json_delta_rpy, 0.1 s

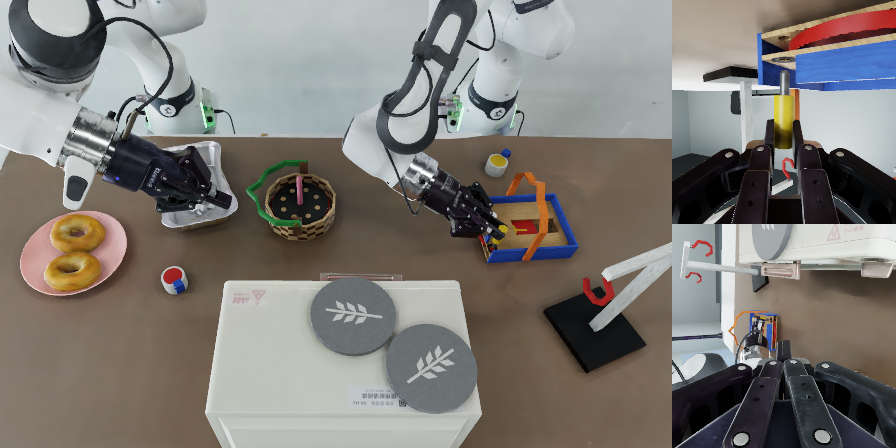R 566 -180 279, 6 85 -52, 9 -52 -85, 0. L 479 308 85, 40 85 -35, -90 43 1, 17. Camera 1059 -40 887, -59 4 -80, 2 100 3

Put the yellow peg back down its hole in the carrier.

{"left": {"position": {"x": -0.1, "y": -0.1, "z": -1.6}, "grip": 0.00}}
